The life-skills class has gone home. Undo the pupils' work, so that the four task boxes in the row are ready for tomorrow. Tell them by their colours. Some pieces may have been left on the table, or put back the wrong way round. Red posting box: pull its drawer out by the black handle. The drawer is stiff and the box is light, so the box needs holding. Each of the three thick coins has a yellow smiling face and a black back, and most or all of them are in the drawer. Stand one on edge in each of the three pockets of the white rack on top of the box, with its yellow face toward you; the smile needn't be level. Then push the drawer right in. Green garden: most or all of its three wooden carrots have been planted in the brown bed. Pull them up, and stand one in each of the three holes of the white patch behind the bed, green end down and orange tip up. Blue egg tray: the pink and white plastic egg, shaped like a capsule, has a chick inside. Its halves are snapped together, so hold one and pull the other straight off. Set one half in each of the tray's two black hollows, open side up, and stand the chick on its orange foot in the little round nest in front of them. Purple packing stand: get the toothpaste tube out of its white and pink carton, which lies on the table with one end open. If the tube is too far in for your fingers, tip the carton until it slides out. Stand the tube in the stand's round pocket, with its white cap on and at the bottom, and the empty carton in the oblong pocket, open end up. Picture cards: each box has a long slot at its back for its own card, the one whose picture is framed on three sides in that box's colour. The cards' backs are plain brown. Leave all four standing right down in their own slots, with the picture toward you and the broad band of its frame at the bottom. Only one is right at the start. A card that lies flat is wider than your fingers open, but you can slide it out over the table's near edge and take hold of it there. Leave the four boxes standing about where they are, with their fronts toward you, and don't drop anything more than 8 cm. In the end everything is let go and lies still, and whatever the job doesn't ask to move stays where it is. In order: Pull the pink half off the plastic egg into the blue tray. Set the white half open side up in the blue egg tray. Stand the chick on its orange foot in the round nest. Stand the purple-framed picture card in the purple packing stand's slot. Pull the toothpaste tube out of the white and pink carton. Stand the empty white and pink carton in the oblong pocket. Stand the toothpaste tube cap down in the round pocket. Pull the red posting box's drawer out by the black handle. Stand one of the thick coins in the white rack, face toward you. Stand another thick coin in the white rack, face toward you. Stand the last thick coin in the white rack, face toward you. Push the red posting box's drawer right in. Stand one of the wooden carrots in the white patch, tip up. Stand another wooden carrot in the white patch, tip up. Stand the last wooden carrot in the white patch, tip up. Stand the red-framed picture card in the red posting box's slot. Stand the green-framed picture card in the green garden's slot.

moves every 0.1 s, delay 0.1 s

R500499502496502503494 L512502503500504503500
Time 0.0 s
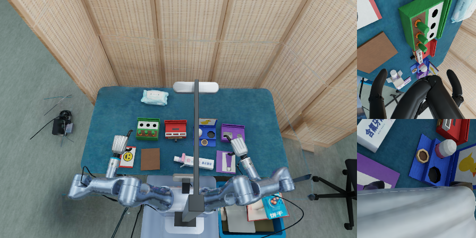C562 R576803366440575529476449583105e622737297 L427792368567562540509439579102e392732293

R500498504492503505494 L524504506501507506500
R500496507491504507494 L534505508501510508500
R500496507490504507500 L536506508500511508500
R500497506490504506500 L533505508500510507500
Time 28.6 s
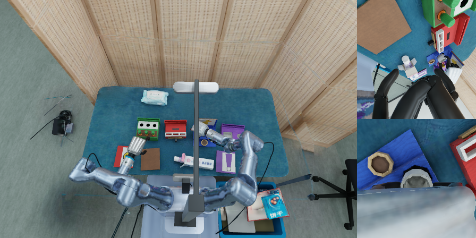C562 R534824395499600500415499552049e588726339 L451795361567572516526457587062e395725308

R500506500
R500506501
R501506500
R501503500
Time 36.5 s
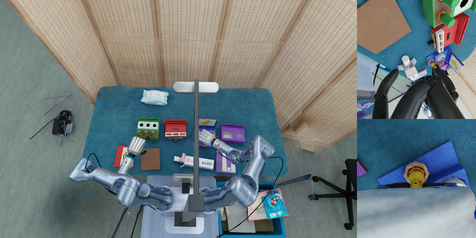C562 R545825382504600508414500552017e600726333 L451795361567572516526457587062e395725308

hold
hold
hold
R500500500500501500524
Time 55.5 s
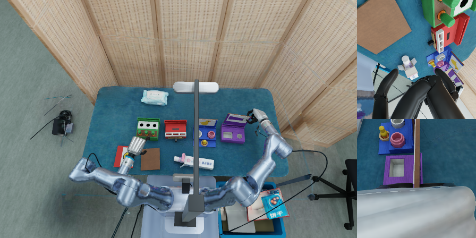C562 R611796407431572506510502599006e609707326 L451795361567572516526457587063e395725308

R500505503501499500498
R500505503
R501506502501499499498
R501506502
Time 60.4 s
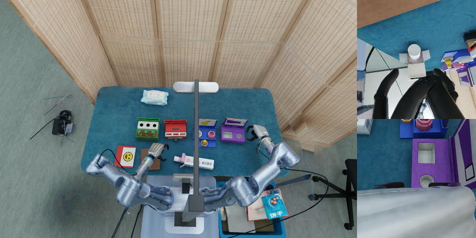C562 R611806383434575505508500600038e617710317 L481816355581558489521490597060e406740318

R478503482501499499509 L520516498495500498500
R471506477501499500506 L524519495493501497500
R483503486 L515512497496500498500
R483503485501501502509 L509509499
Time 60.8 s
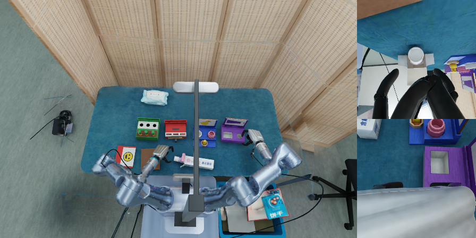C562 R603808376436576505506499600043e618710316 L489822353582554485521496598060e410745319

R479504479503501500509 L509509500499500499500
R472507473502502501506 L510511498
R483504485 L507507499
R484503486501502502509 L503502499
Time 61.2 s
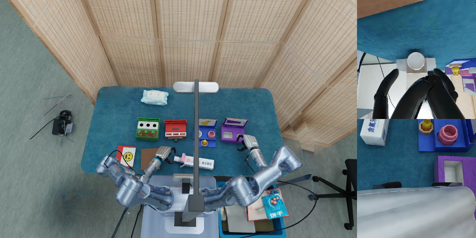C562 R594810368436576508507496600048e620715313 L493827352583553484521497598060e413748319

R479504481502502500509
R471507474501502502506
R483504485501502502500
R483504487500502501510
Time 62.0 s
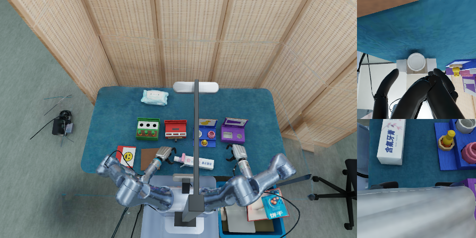C562 R577814354436576511511494599060e620728310 L493827352583553484521497598060e414749319

R477504484499501500511
R468506479497502502506
R481504487498502501500
R483505489498502501509
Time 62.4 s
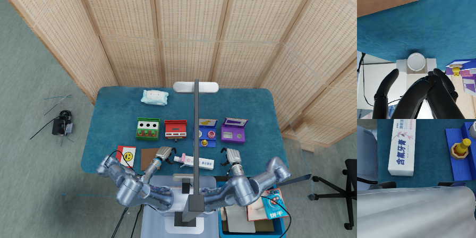C562 R567816347436576510512497599067e617737308 L493827353583553484521497598060e414749319

R483507488498502500509
R479507486498502502506
R485506489
R489505492499501500500
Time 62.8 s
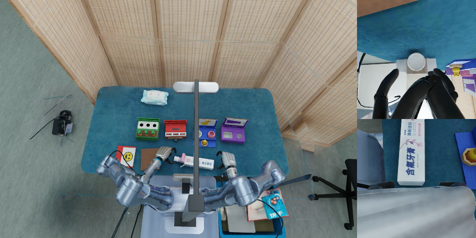C562 R561818343436577510514499599072e615744306 L493827353583553484521497598060e414749319

R493506496
R496507499
R497508500
R497508499
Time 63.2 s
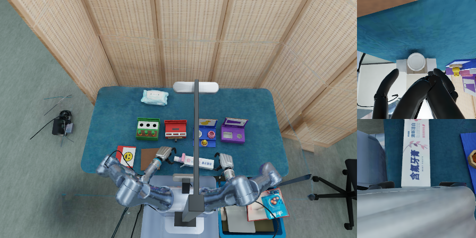C562 R558821342437577509514499599073e612748305 L493827353583553484521497598060e414749319

R497507499
R497507499
R497506500
R498503500
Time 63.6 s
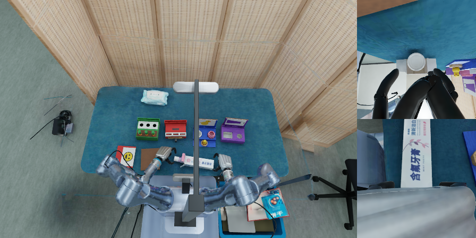C562 R557824342437577509514499599073e611750305 L493827353583553484521497598060e414749319

hold
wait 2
R497509500 L505507500500498500500
R495517500499501501500 L511514499500497499500
R494518500 L512515497
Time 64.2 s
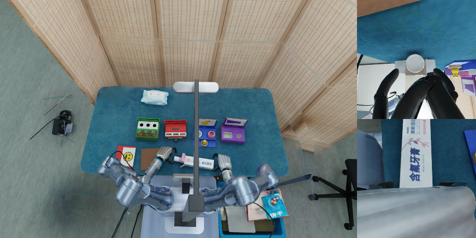C562 R556826342437577510514499599073e610752304 L494828353583553485519497598060e415751319

R495515501 L510513498
R497509500 L505507499
R499503499 L502502499
R500500500500500500473 L500501500500499500460
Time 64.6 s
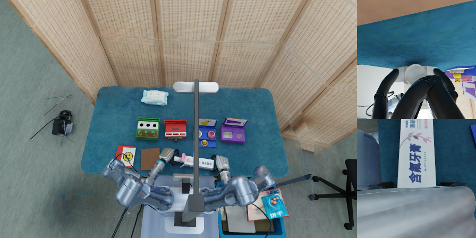C562 R555831342436576509515500599073e607755304 L497832352584553486518497598060e419755317

R500500500500500500473 L500501500500499500460
R500500500500500500489 L499501499500500500488
L499501499500500501490
L499501499500500501490
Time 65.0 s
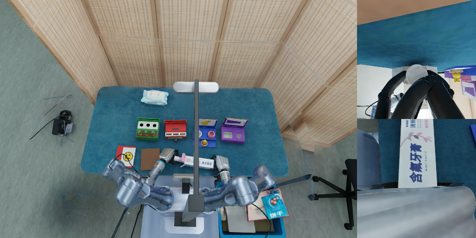C562 R555831342436576509515500599056e607755304 L497832352584553487517497598030e419756317

L500501499499500500490
R507500499
R514499498
R526500497
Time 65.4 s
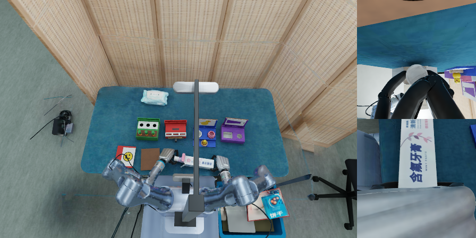C562 R556831342435576509515501599056e609753303 L497832352584552487517498598030e419756317

R534501496
R537501495
R536500495
R536500495
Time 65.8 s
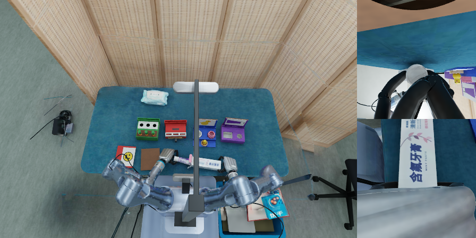C562 R570831340435576509515501599056e615747302 L497833352584553486517498598030e419755317

R536500495
R536500497 L497493501
R537501499 L494487501
R523501500 L496490502
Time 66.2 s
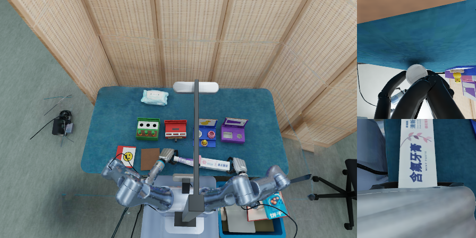C562 R582831339435576510515500599056e619741300 L497831352584553486518498598030e418755317

R522501507 L496491502
R525500514 L495488502
R524499513 L495490503
R519500510 L498495502
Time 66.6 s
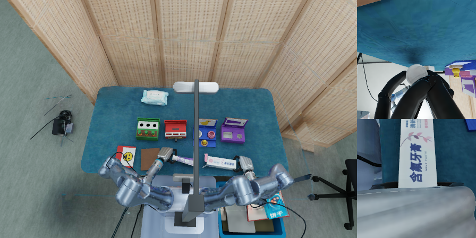C562 R592831342436576510515500599056e620737301 L495827352584553486518498598030e415752318

R518500511
R519500511
R514500509
R508500505
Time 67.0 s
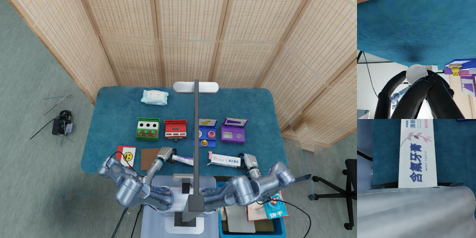C562 R600831346436576509515501599055e621734303 L494826352584553486518498598030e415751318

R508499505
R507500504
R508500505
R506500504
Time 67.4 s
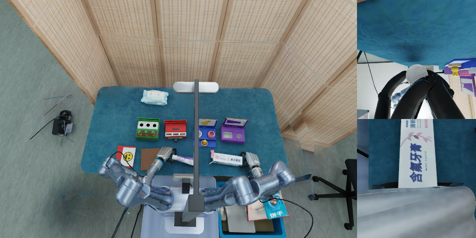C562 R603831348436576509515501599055e621734303 L494826352584553486517498598030e415751318

R507499504
R507500504
R506500503
R503500502
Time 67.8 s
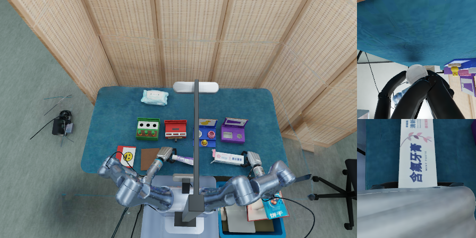C562 R605831349436576510515500599055e621733303 L494826352584553486517498598030e415751318

hold
hold
hold
hold
R500500500500500500524
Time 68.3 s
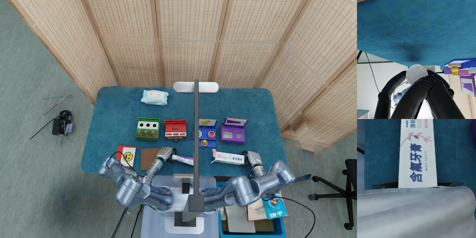C562 R605831350436576509515500599055e621733304 L494826352584553486517498598030e415751318

R500500500500500500524
R500500500500500500511
R500500500500500500505
hold
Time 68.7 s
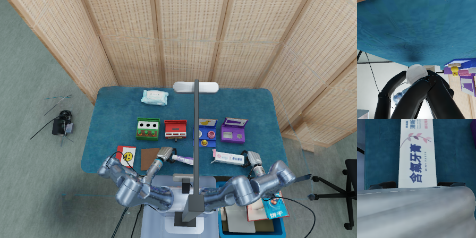C562 R605831350436576509515500599067e621733304 L494826352584553486517498598030e415751318

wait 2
R503488499
R506475499
R504468501499500496500
R498468502497501492500
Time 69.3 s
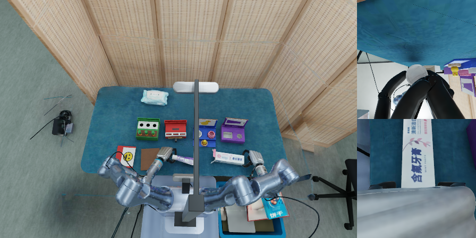C562 R607823349438578508514501599068e622725306 L494826352584553486517498598030e415751318

R488479504494503489505
R482490505492503486505
R476495505492503487506
R477495506492504486505
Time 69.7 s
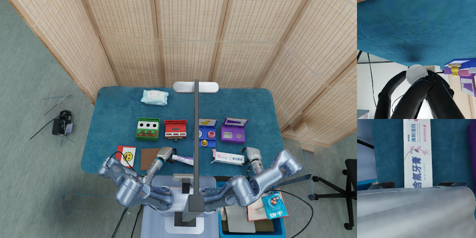C562 R602818350454589502517507598070e620716312 L494826352584553486517498598030e415751318

R476496505492504486505
R474496505492504487505
R476497505492504486506
R476497505492503485505
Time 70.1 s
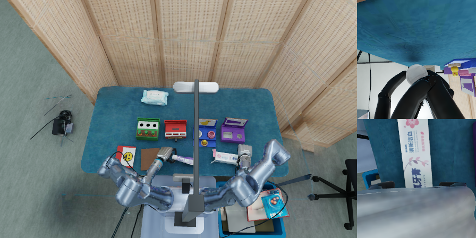C562 R593816353478597491526515595073e608719327 L494826352584553486517498598030e415751318

R477500503493502486505
R480502502494502489505
R486503502495502492500
R492505501498501496500
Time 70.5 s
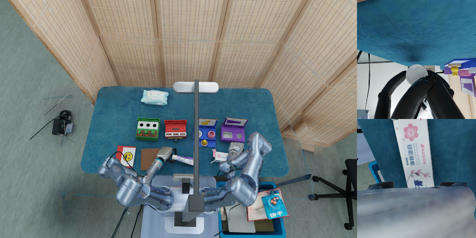C562 R587816354494598483530518593075e596724336 L494826352584553486517498598030e415751318

R496508500
R499509498499501499500
R499508498
R498508498
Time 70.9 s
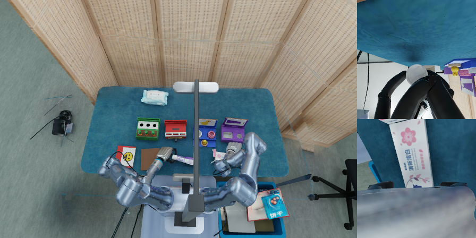C562 R585819354497598482532519593075e592727337 L494826352584553486517498598030e415751318

R498508498499500499500
R499506498
R499503498
hold
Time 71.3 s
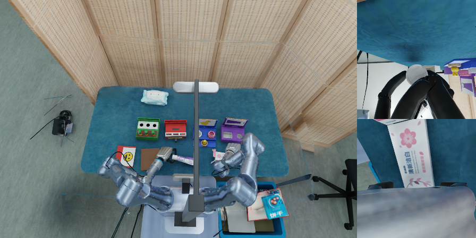C562 R585821354497598481532519593075e591729337 L494826352584553486517498598030e415751318

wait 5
R500509499
R500518499
R499520497
R499517497
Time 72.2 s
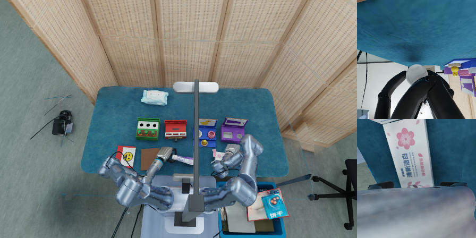C562 R585826354498598481532519593075e590732337 L494826352584553486517498598030e415751318

R499510498
R500504499
R500500500500500500472
R500500499500500500472
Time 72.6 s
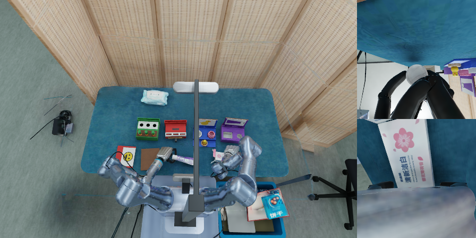C562 R584829353498598481532519593071e589735336 L494826352584553486517498598030e415751318

R500500500500500500489
hold
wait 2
R500486500
R500472500
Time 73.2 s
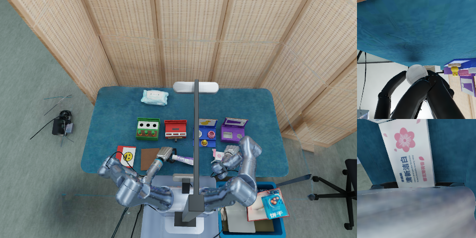C562 R584828353498598480532519593058e590734336 L494826352584553486517498598030e415751318

R505466514502504507500
R509468524503508513500
R513472529503511514500
R511476528502512514500
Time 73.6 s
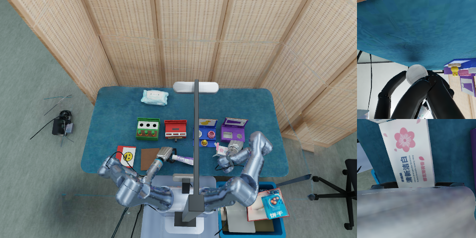C562 R587816359485597483536521591058e598720335 L494826352584553486517498598030e415751318

R510478526502514513500
R509478524502516512500
R506479520502517510500
R505480518502518508500
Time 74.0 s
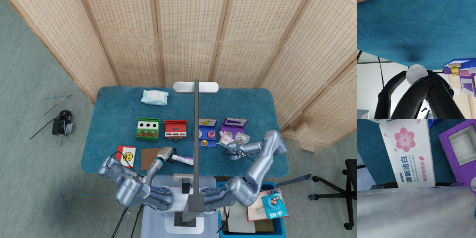C562 R591806369463593492553528580058e606704330 L494826352584553486517498598030e415751318

R503481517502518507500
R502481517503518506500
R500482516506518505500
R500484515507518504500
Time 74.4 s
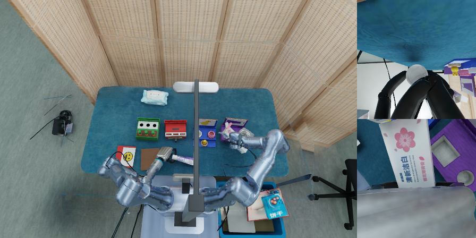C562 R592799376455589508570530566058e605700329 L494826352584553486517498598030e415751318

R500486514508517503500
R499488514509516503500
R499491513510514503500
R499492513512514503500
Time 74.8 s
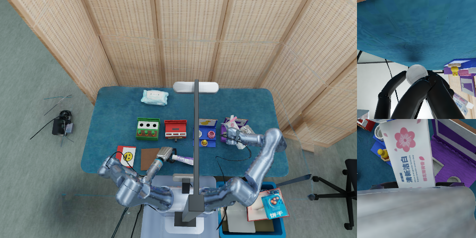C562 R592795381455585528581526552058e603700331 L494826352584553486517498598030e415751318

R499495512513513502500
R499497512513513502500
R499499510513512502500
R499499509513512502500
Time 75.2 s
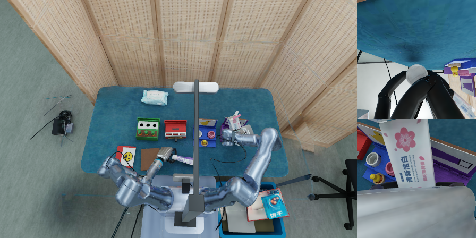C562 R592792387461573556590520538058e600707334 L494826352584553486517498598030e415751318

R498501507514511502500
R497501507514511503500
R497503504514510503500
R498503503515510502500
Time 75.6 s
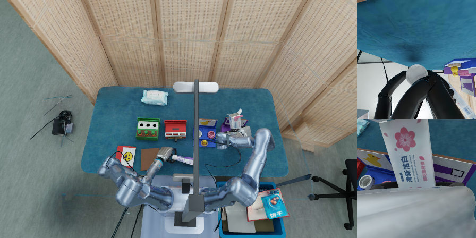C562 R591792390469557576595518526058e597716336 L494826352584553486517498598030e415751318

R496504501515509502500
R495503501515509502500
R495503500516508503500
R494503499516507503500
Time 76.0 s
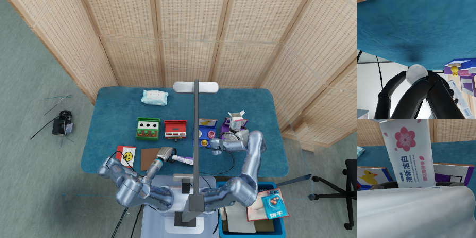C562 R589793391477538590597517518058e592726337 L494826352584553486517498598030e415751318

R493503497516507503500e482523501
R492502498517507503500e479522501
R491502498516505502500
R492503498516505503500
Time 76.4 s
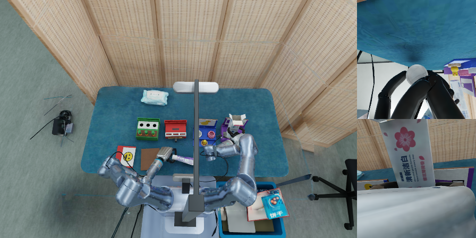C562 R586794390487510599598519511058e585737337 L494826352584553486517498598030e415751318

R495507498509503501500
R498510499
R500509500501500500500
R500508500
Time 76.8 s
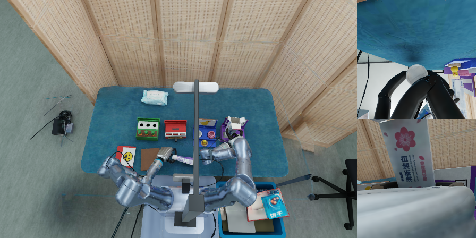C562 R585796390490502599598519510058e581743336 L494826352584553486517498598030e415751318

R500508499e493500502
R500507500e492499503
R499507500501500500500
R499504500
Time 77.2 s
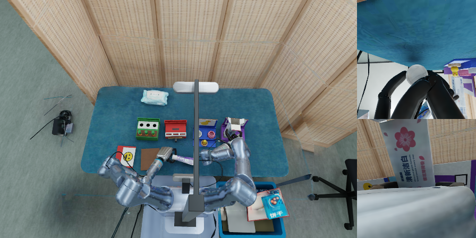C562 R585800390490500599598519510058e579743336 L494826352584553486517498598030e415751318

R499502500
hold
hold
R499502500499501500500
R498504499498502500500
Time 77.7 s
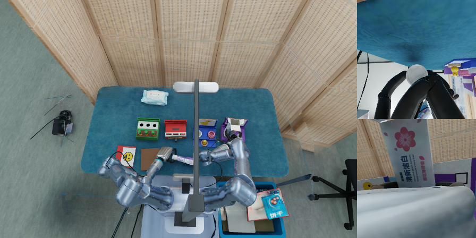C562 R585800390490500600598519509058e578744335 L494826352584553486517498598030e415751318

R497506499
R498507500
R499507500
R500507500
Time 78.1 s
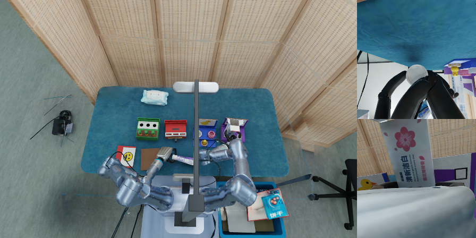C562 R584803390492502600598520508058e577745335 L494826352584553486517498598030e415751318

R500505500e494498502
R500507499e493498503
R499507500
R499506500
